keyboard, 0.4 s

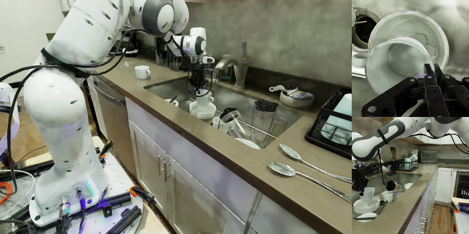R 135 384 963, 7 100 -5, -76 8 65, 7. Camera 345, 0 50 87, 100 0 0

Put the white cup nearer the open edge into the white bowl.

> d1 f35 x6
